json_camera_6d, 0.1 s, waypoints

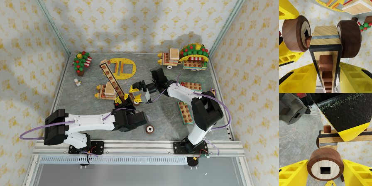R -37 11 868, -93 34 10, -34 -78 -53, 51. L -90 22 821, -18 -75 64, -92 36 16, 31. Camera 954, 1 -49 -87
{"right": {"position": [-0.037, 0.011, 0.868], "rotation": [0.107, 0.530, -0.842, -0.339, -0.776, -0.531], "gripper": 0.051}, "left": {"position": [-0.090, 0.022, 0.821], "rotation": [0.350, 0.558, 0.752, -0.919, 0.359, 0.162], "gripper": 0.031}}

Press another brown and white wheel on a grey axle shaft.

{"right": {"position": [-0.037, 0.012, 0.869], "rotation": [0.116, 0.520, -0.846, -0.349, -0.776, -0.525], "gripper": 0.009}, "left": {"position": [-0.102, 0.029, 0.829], "rotation": [0.262, 0.590, 0.764, -0.945, 0.318, 0.078], "gripper": 0.000}}
